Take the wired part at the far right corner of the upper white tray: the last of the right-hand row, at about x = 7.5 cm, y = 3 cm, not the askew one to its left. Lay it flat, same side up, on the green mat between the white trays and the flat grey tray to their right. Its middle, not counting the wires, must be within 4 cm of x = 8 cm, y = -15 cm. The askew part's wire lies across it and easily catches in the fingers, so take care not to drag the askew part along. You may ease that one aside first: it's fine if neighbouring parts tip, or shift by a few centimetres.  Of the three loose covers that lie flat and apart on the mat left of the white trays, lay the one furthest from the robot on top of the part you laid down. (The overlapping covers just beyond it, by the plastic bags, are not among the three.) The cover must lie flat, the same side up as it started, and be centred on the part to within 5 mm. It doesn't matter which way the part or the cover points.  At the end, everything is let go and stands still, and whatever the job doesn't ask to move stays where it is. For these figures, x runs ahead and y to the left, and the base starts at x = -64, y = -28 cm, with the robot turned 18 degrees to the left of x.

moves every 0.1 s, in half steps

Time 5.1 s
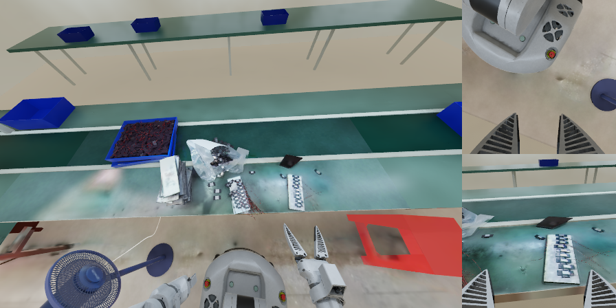C559 R571660255503545589600503495119e550639100 L452673205500600500408500460050e416546144 E500530

B522498494
B522498494
B521498494
B521498494
B521498493
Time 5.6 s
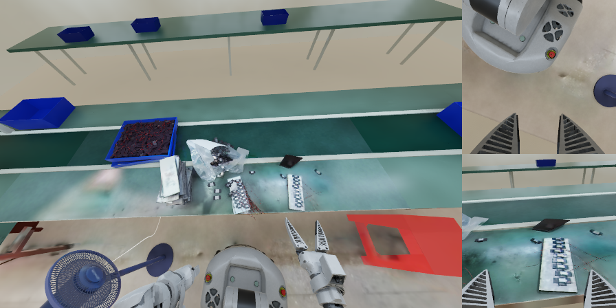C559 R573660260505545589600503493119e551639105 L454673212500600500408500461050e418546152 E500530

B521498493
B522498494
B522498494
B522498494
B522498494
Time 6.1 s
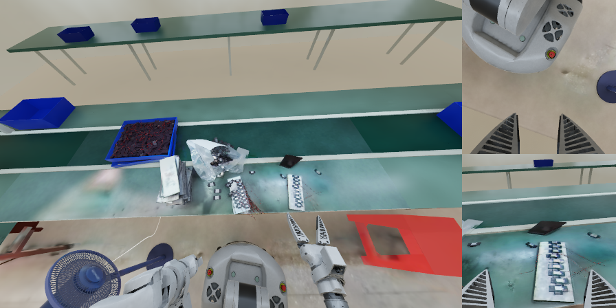C559 R576660266506545589600503492119e551639111 L456673219500600500407500463050e419546159 E500530

B521498494
B521499494
B521499494
B521499493
B522498493
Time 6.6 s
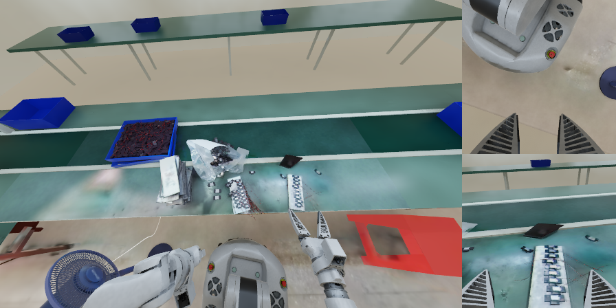C559 R579660271508545589599503490119e552639116 L459673226500600500407500464050e420546167 E500530

B522498494
B522498494
B522498494
B522498494
B522498494
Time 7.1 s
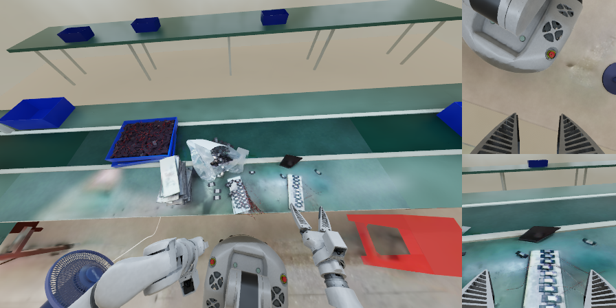C559 R582660275509545589599503489119e552639121 L461673232500600500406500465050e421546174 E500530

B522498494
B521498493
B521498493
B521498494
B521498494
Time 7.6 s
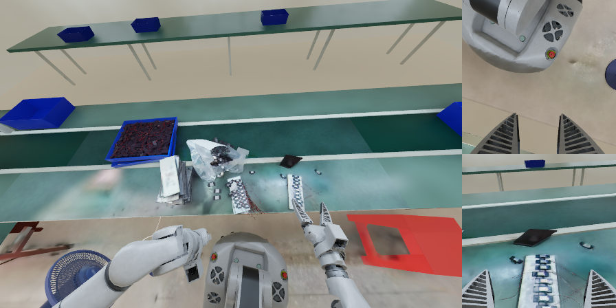C559 R586660281510545589599503487119e553639127 L464673240500600500406500467050e423546182 E500530

B522498494
B522498494
B522499494
B522499494
B522499494
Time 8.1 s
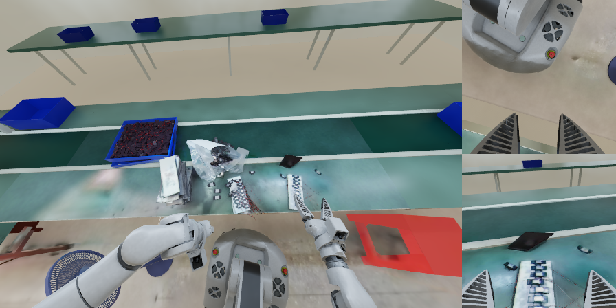C559 R589660286512545589599503485119e554639133 L466673247500600500405500469050e425546189 E500530

B521498494
B521498494
B521498494
B522498493
B522498493
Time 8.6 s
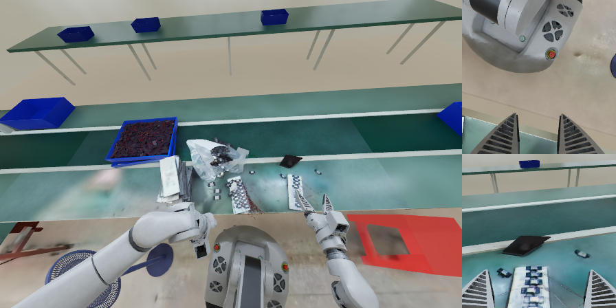C559 R592660290513545589599503484119e555639138 L469673254500600500405500470050e427546197 E500530

B522498494
B522498494
B522498494
B522499494
B521499494
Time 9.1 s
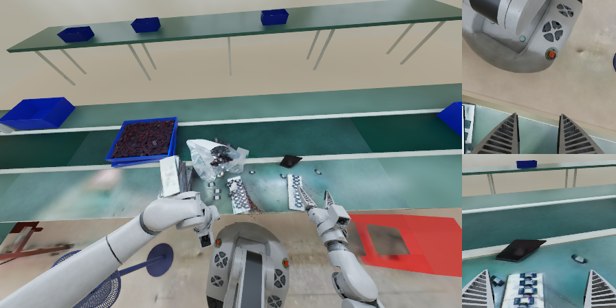C559 R595660295515545588598503482119e556639144 L472673261500600500404500472050e429546204 E500530

B521499494
B521498494
B522498494
B522498494
B522498493
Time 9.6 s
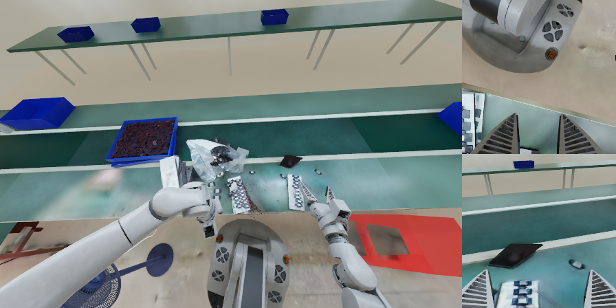C559 R599660300516545588598503481119e557639149 L474673267500600500404500473050e431546212 E500530

B522498493
B522498494
B522498494
B522499494
B521499494
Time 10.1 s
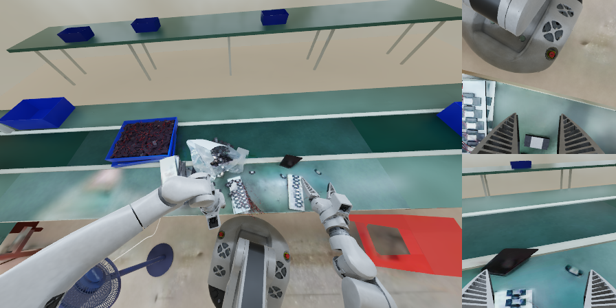C559 R602660305517545588598503479119e558639155 L478673274500600500403500475050e433546219 E500530

B521499494
B521498494
B521498493
B522498493
B522498494
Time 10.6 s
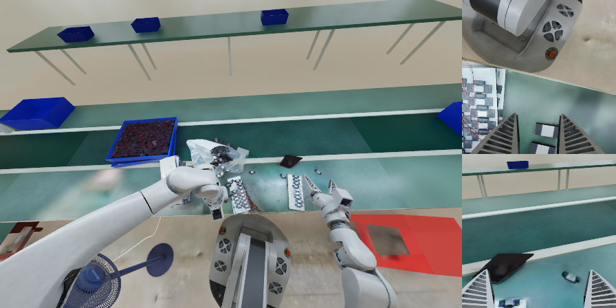C559 R606660309519545588597503478119e559639160 L481673280500600500403500476050e435546226 E500530

B522498494
B522498494
B522499494
B522499494
B522499494
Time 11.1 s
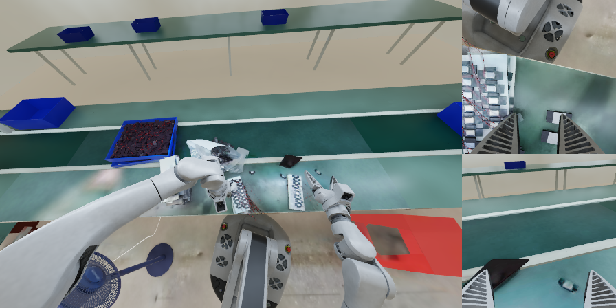C559 R609660314520545587597503476119e561639165 L484673287500600500403500478050e437546234 E500530

B522498494
B522498493
B521498494
B521498493
B521499494
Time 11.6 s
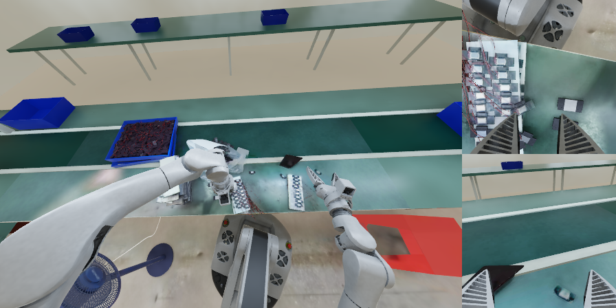C559 R613660318521545587597503475119e562639170 L487673293500600500402500479050e440546240 E500530

B522499494
B522499494
B522498494
B522498494
B522498494
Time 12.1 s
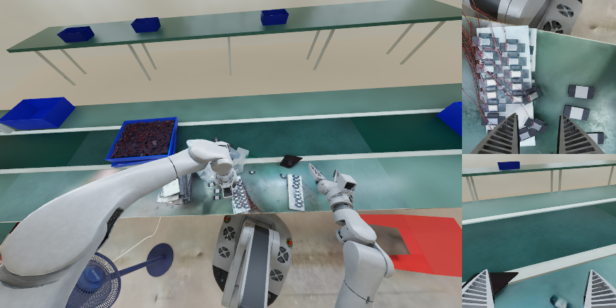C559 R617660323523545587596503473119e563639176 L491673300500600500402500481050e442546248 E500530

B522498494
B522499494
B521499493
B521499493
B521498494
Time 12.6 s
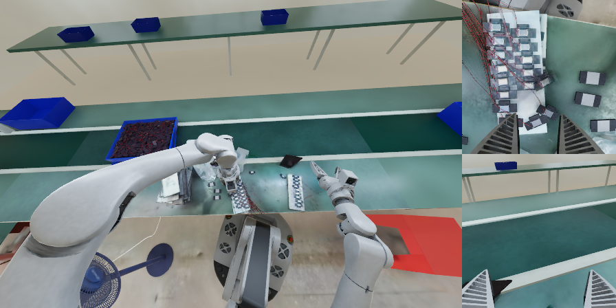C559 R621660328524545586596503472119e565639181 L494673307500600500402500482050e445546255 E500530

B522498494
B522498494
B522498494
B522499494
B522499494
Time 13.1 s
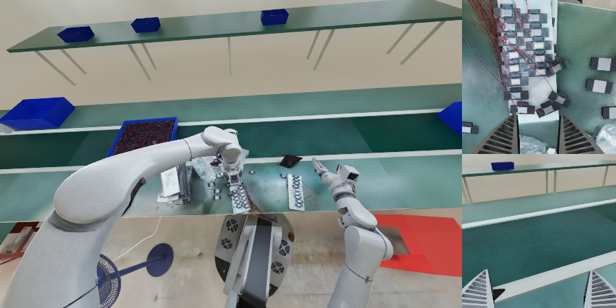C559 R624660332525545586595503470119e566639186 L497673312500600500401500484050e448546262 E500530

B522499493
B522499494
B521498494
B521498494
B521498494
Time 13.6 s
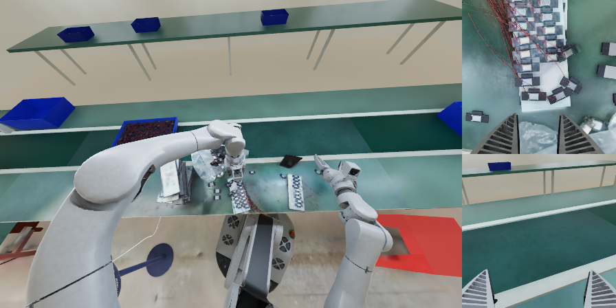C559 R628660336527545585595503469119e568639191 L501673319500600500401500485050e451546269 E500530

B517499495
B512499497
B507499498
hold
hold
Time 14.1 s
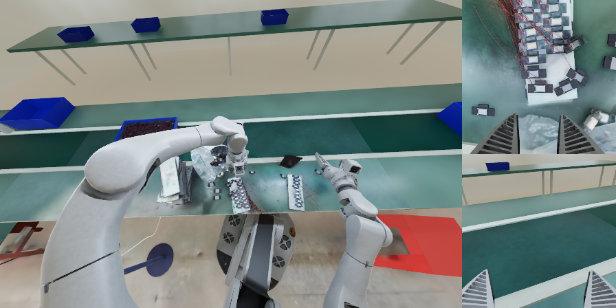C559 R631660339527545585595503468119e569639194 L503673322500600500401500486050e452546273 E500530

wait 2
L500512500
L499524498
L497540497500498500500
L496548495
L495540493
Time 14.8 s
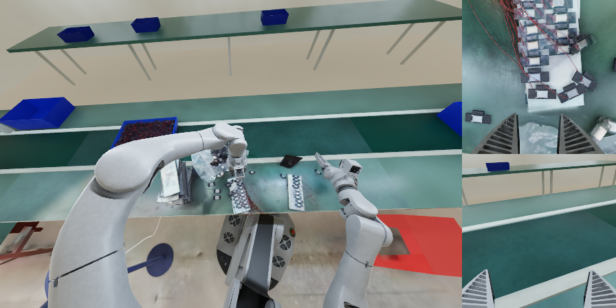C559 R631660339527545585595503468119e569639195 L504681322501600500401501485050e453549274 E500530

L496528495
L499518492
L497512488
L499506486
L497502488
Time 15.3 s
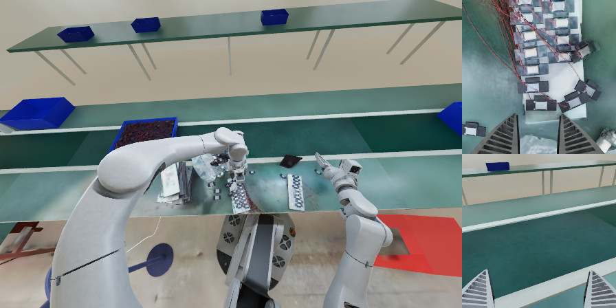C559 R631660339527545585595503468119e569639195 L504684318501600500401501485050e453550274 E500530

L498500490
L498500490e496486495
L496500491e496486495
L503496490
L502498493
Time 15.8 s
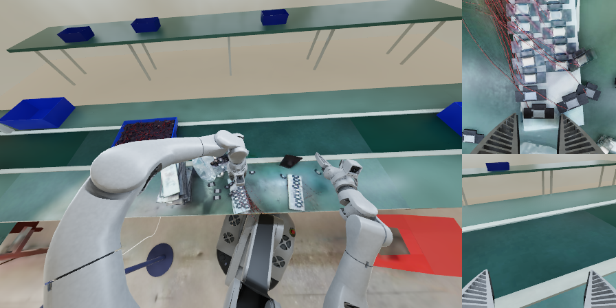C559 R631660339527545585595503468119e569639195 L503684316500600500401500485050e452548274 E500530

hold
hold
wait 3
L501502502501498497500
L501502502
L499502503500498500478
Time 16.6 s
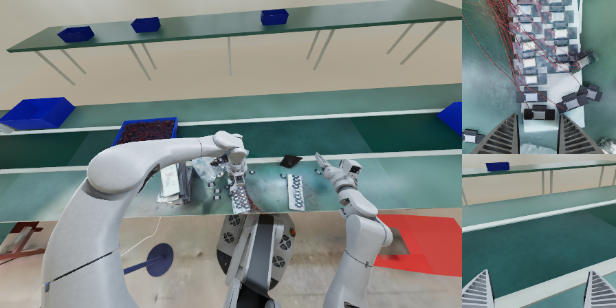C559 R631660339527545585595503468119e569639195 L504684316502600500401502484043e451548273 E500530

L499500503501500502478
L499500503501500502493
L500500500500500500493
L500502500500500500493
hold
L501496504
L504492509
L513490516
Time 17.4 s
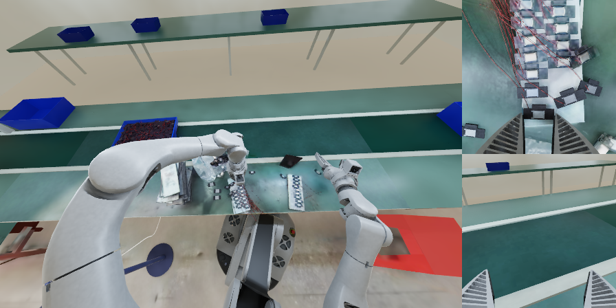C559 R631660339527545585595503468119e569639195 L503684317501600501401501483036e451548273 E500530

L523488519
L522490513
L519492505
L511496500
L504498499498502501504
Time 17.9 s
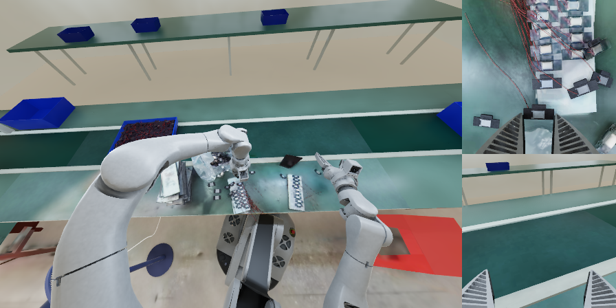C559 R631660339527545585595503468119e569639195 L508681321501600501401501483036e456548274 E500530

L501500497498502501490
L503500497
L503500497500502500504
L503498497
hold
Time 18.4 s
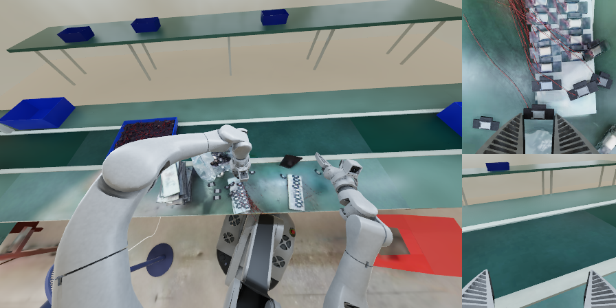C559 R631660339527545585595503468119e569639195 L508681320501600500401501484036e456549274 E500530

L501498502500500500490
hold
L500500500500500500504
L502500499
hold
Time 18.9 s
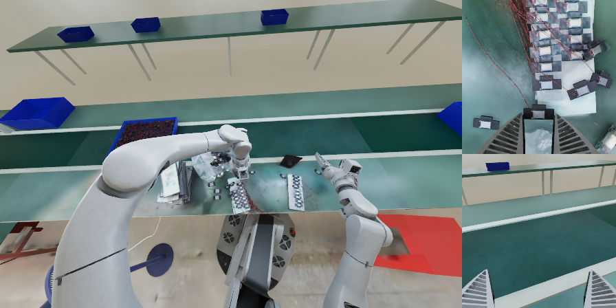C559 R631660339527545585595503468119e569639195 L508681320501600500401501484036e457549274 E500530

L517498500500500500490
L530496501
L557498493500504500504
L580500484
L594508459501512502500
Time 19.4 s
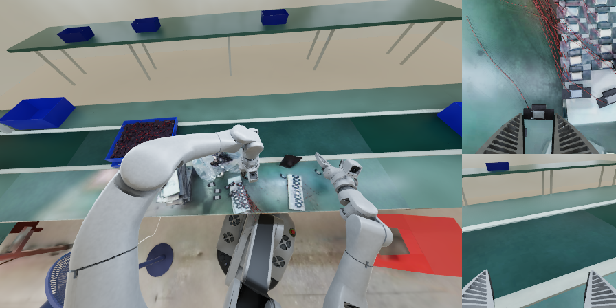C559 R631660339527545585595503468119e569639195 L521681318502600500401502486036e465549275 E500530

L596514437501518502490
L594516427500520500490
L590516428500518500504
L574514441498516501500
L559512453498512501500
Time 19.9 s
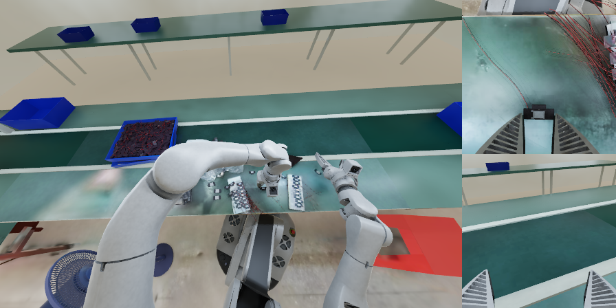C559 R631660339527545585595503468119e569639195 L542684303501600500400501500036e478551274 E500530

L538512470500508500490
L524512480
L513514490500502500504e521502494
L507516495e519502495
L504506499500502500515
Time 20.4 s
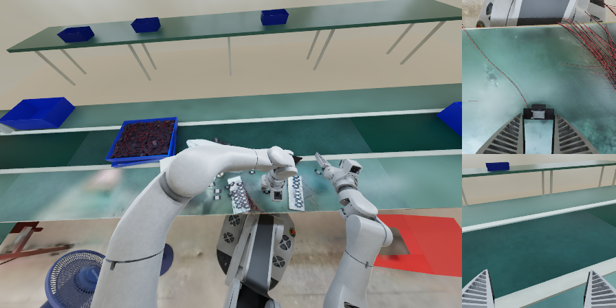C559 R631660339527545585595503468119e569639195 L546687300501600500400501502036e483552273 E500530

L504500499500502500515
L502500499500502500510
hold
hold
hold
hold
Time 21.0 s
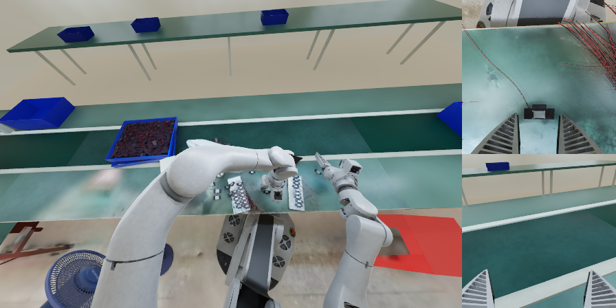C559 R631660339527545585595503468119e569639195 L546687300501600500400501503049e483552272 E500530

hold
hold
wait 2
L497486499
L496474500
L474464504500496500500
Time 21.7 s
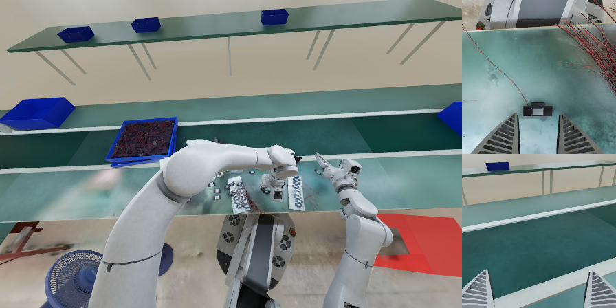C559 R631660339527545585595503468119e569639195 L545684300501600501400501504049e481550272 E500530

L455458505498494501500
L416458511500490500500
L389460513500486500500
L371472521501484497500
L363484524501484497500
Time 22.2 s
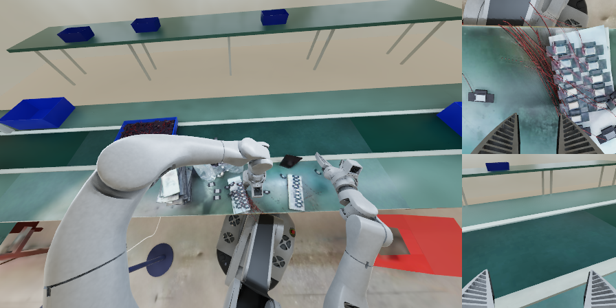C559 R631660339527545585595503468119e569639195 L519678302500600500400500495049e459541272 E500530

L361490523501482497500
L364492519501484497500
L365492517499484498500
L367492518499484498500
L380492517501486497500
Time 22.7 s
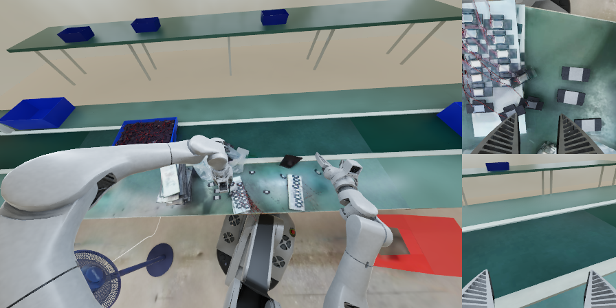C559 R631660339527545585595503468119e569639195 L482677307500600500402500481049e432541265 E500530

L396492513501488497500
L420496510501490497500
L435502510501490497500
L457516506
L474528504e501506504
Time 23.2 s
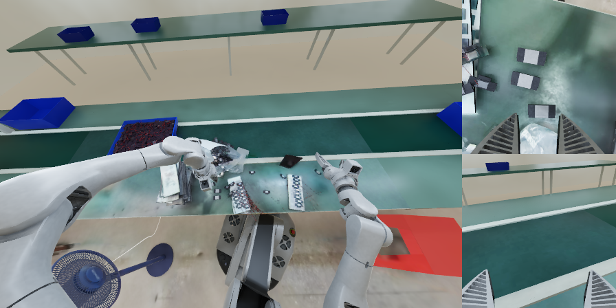C559 R631660339527545585595503468119e569639195 L465680308501600501403501474049e420544258 E500530

L489534500e513506512
L500526504
L501524502
L500520504
L500510504
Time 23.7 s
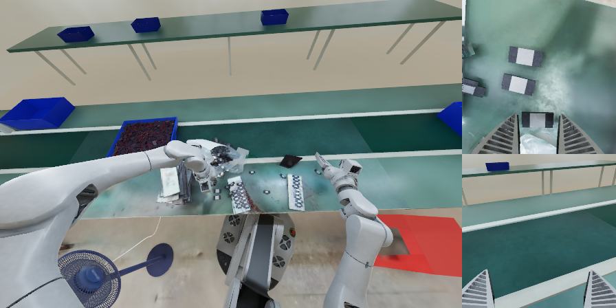C559 R631660339527545585595503468119e569639195 L464686308501600500403501475049e422546260 E500530

L500504504
L502500506
L502500506
L502498506
L502498506
L502498506
L502498506
L500498506
hold
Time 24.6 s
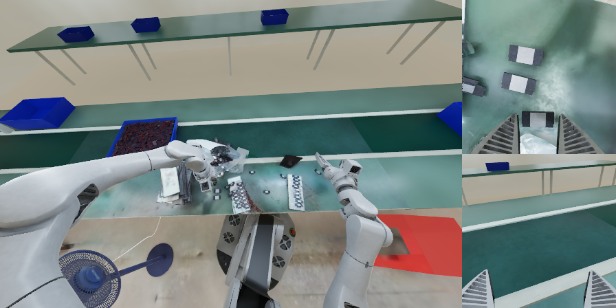C559 R631660339527545585595503468119e569639195 L464686309501600501403501475049e422546261 E500530

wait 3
L503506501
L503512501
L502512499
L500510500
L500506500500500500483
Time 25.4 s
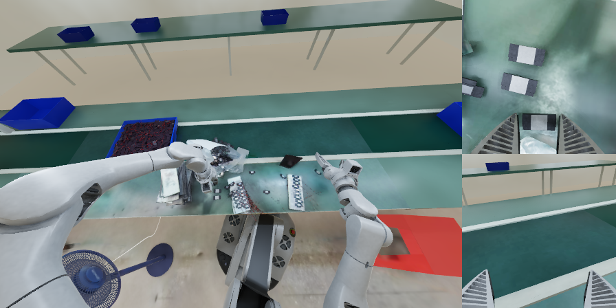C559 R631660339527545585595503468119e569639195 L464688309501600501403501474045e423547261 E500530

L500502500500500500483
L501500502500500500492
L501500502500500500493
L500500500500500500493
L502490499
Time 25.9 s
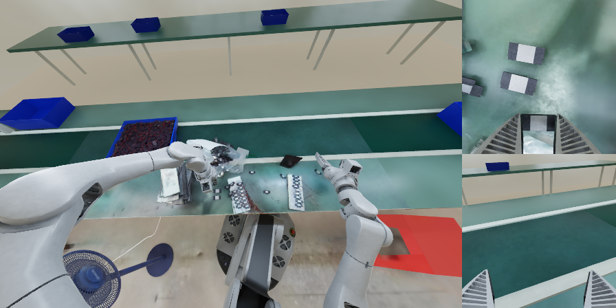C559 R631660339527545585595503468119e569639195 L464688309501600501403501474040e423546261 E500530

L502480499
L503474497
L504472494
L502482493
L502494493
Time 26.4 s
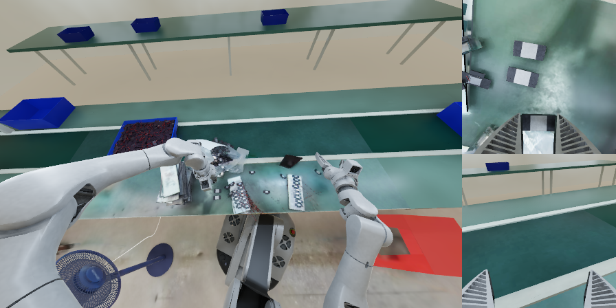C559 R631660339527545585595503468119e569639195 L464683310501600502403501474040e422545260 E500530

L501500491
L500502489
L500502489
L501500491
L501500491
L501500491
L501502491
L501502491
L501502491
L501502491
L501502491
L500500494
L499500496
hold
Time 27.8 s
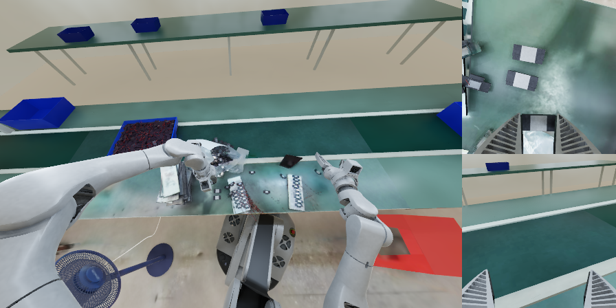C559 R631660339527545585595503468119e569639195 L464683309501600501403501474040e422544260 E500530

L502488499
L504476500
L523468499500502500490
L539466500500504500490
L567478502500508500490
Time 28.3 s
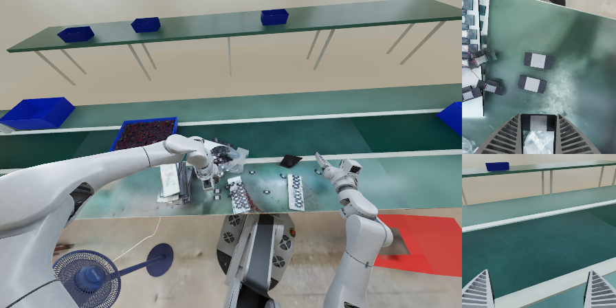C559 R631660339527545585595503468119e569639195 L470677308501600500403501476040e425542260 E500530

L589494497500512500490
L610504489501514502490
L622506487501516502490
L625508485501516502490
L623510486501516502490
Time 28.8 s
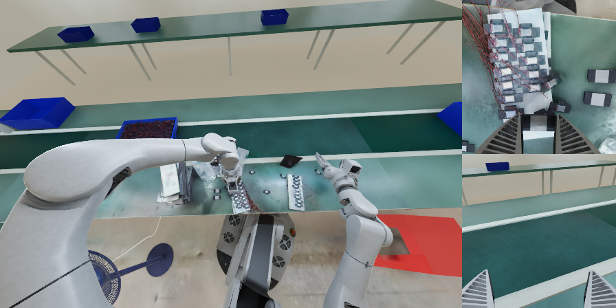C559 R631660339527545585595503468119e569639195 L500676306501600500401501489040e445539269 E500530

L626508487500516500490
L626508487500516500490
L616508489501514502490
L607508488501514502490
L589514491501510502490
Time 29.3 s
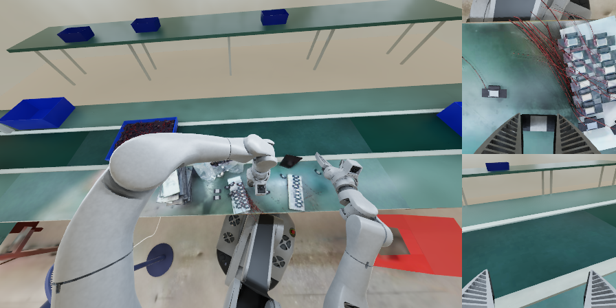C559 R631660339527545585595503468119e569639195 L530677304501600500400501501040e468542272 E500530

L575520490500508500490
L565526491
L559528492
L543522494
L528516495
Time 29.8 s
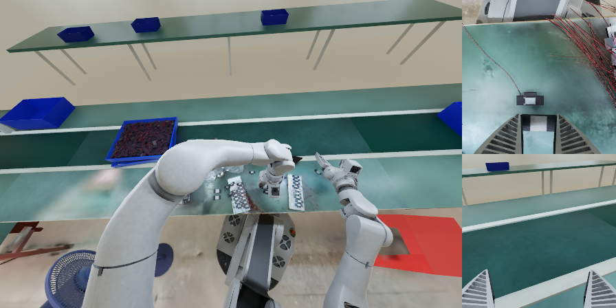C559 R631660339527545585595503468119e569639195 L543682303501600501400501504040e481548272 E500530

L516508496
L507502497
L504498499
L504498499
L504498499
L504498499
L504498499
hold
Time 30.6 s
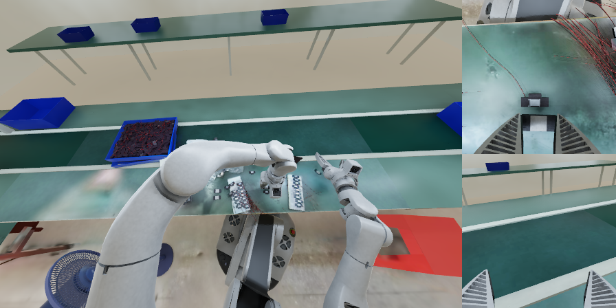C559 R631660339527545585595503468119e569639195 L545683302501600500400501504040e482549272 E500530

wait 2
L503502490
L505504479
L508506476
L507506480
L506508487
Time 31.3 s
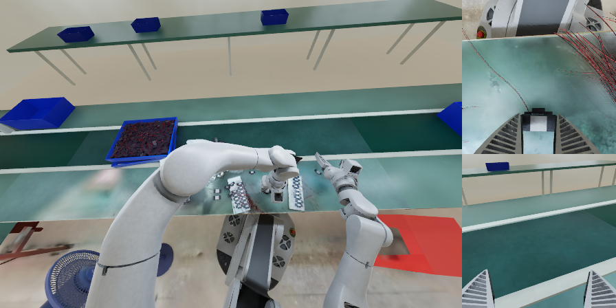C559 R631660339527545585595503468119e569639195 L546684297501600500400501504040e483549272 E500530

L502510495
L500512500
L498514501
L497510503
L497504508
